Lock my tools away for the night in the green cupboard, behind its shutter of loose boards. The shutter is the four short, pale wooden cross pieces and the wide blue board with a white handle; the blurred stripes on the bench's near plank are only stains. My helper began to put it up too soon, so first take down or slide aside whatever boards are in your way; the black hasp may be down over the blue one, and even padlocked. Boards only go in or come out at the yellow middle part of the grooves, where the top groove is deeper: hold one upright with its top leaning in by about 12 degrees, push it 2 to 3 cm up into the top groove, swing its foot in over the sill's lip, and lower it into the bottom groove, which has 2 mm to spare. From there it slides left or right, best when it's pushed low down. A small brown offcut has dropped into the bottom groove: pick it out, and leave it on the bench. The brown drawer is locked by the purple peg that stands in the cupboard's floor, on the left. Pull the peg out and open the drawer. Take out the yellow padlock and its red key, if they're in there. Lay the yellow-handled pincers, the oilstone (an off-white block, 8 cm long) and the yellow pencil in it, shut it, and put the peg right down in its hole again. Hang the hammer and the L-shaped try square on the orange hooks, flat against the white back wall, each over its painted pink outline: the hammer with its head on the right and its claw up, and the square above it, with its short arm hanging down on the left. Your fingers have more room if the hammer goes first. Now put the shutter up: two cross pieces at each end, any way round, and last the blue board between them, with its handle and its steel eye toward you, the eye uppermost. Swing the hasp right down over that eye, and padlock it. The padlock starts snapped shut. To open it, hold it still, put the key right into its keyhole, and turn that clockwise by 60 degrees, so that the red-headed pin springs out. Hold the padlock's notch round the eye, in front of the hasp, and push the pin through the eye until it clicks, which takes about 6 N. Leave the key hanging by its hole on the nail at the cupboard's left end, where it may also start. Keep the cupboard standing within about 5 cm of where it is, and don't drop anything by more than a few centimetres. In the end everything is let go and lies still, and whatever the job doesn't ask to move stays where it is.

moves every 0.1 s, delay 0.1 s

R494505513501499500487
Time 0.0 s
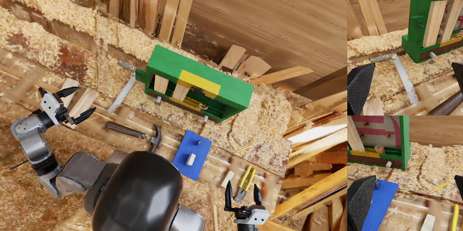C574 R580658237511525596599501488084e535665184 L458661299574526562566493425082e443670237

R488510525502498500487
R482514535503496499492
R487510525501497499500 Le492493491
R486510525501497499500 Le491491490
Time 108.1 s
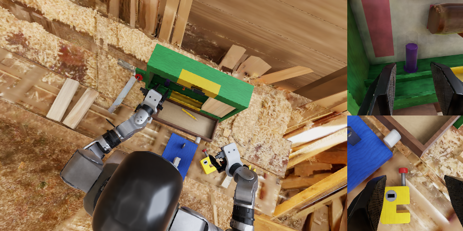C574 R572692262475580555592502539061e569648196 L522689323551520584585499448035e462676259

R524500476500518501500
R521502477499516501500
R523501478499517501500
R526503475498519501500
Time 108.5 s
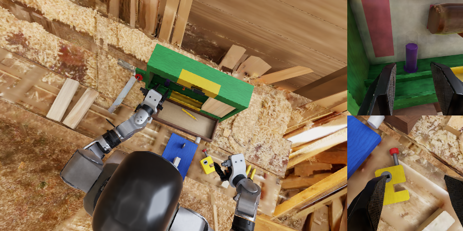C574 R579693254485580558598504520061e565647189 L522689323551520584585499448035e462676259

R522504476498516501500
R524503476498517500500
R527505473497519500500
R523504477497516500500
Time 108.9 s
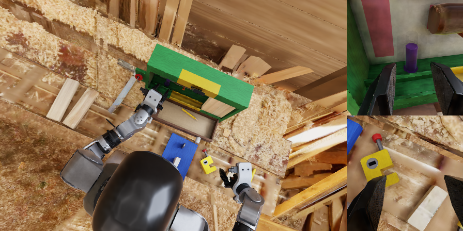C574 R586696246495582557600506499061e563647186 L522689323551520584585499448035e462676259

R526505477496517500500
R529506474494519500500
R524506477495516500500
R523505479495515499500
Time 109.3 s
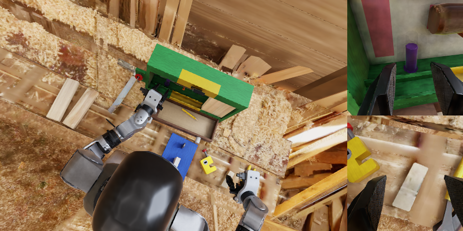C574 R594699239505586552598506480061e562648185 L522689323551520584585499448035e462676259

R524505482495515498500
R525505481494516498500
R518503485495511499500
R515503486496509499500
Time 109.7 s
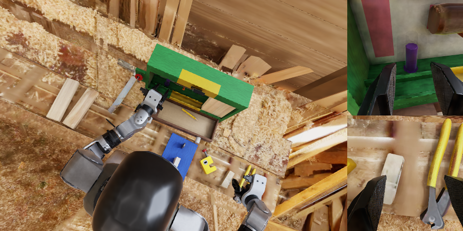C574 R601700235513588546594504466061e563648187 L522689323551520584585499448035e462676259

R514502487496508499500
R514502488496508499500
R512502488496507499500
R511502489497506499500
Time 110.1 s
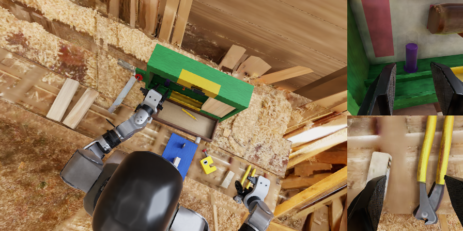C574 R604702233516589543591503459061e564649188 L522689323551520584585499448035e462676259

R510501490497505498500
R510501490497505498500
R510500491497504499500
R510501491497505499500
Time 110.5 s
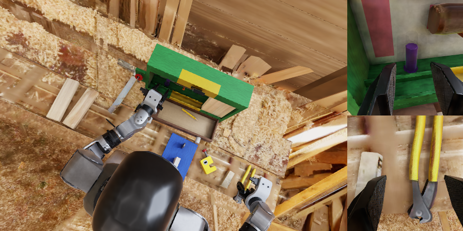C574 R606702231518590540589502455061e564649189 L522689323551520584585499448035e462676259

R507500491497503499500
R505499493498502499500
R504499494
R504499494
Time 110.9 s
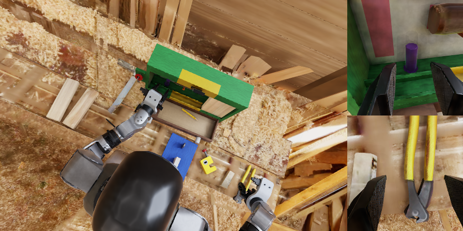C574 R607703231519590539588502453061e565649189 L522689323551520584585499448035e462676259

R503499495
R503498496
R503498496
R502498497
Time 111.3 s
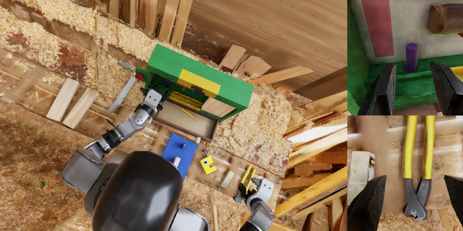C574 R608703230519591538588501452061e565649189 L522689323551520584585499448035e462676259

R502499498
hold
hold
hold
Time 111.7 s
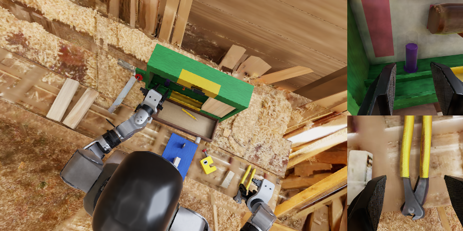C574 R608703229520591538588500452061e565649190 L522689323551520584585499448035e462676259

hold
R503504503497502501500
R505507506495504501500
R505515507495504501500
R503521503496502501500
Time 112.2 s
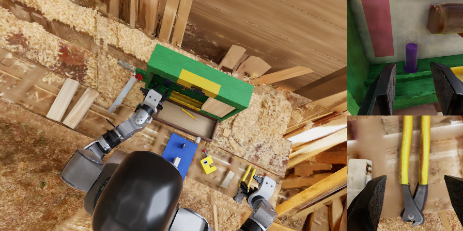C574 R610703232521591535587499450061e566650193 L522689323551520584585499448035e462676259

R502525503
R503524505
R502521505
R500517504
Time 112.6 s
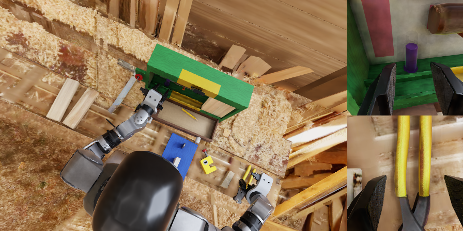C574 R612711233521592533586498449061e567652197 L522689323551520583585499448035e462676259

R499511502
R498506503
R498503503500499501460
R497502503500499501460
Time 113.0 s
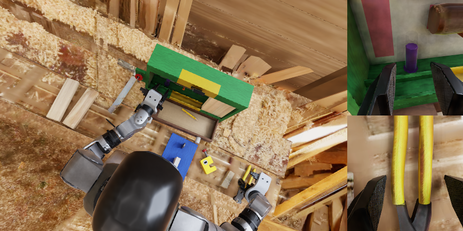C574 R613713233521592532586498449050e567653199 L522689323551520583585499448035e462676259

R497502503500499501460
R498502503500500501460
R497502503500500501460
R497502502500500501460
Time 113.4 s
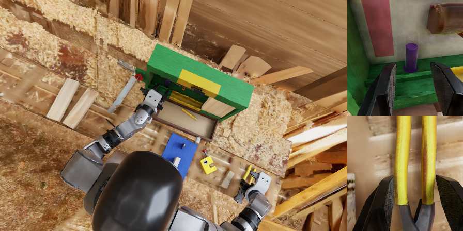C574 R612713234521592532586498449043e567653199 L522689323551520583585499448035e462676259

R497502501
R498502501
R499487504
R500472506
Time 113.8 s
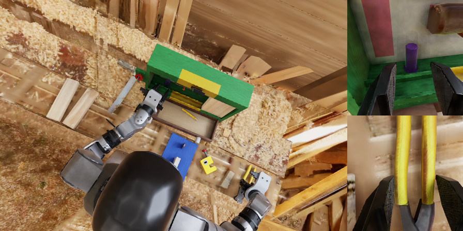C574 R612713234521593532586498449043e568652199 L522689323551520583585499448035e462676259

R495461513500495500490
R495455519502491498490
R483466526502486498490
R476476528502482499490
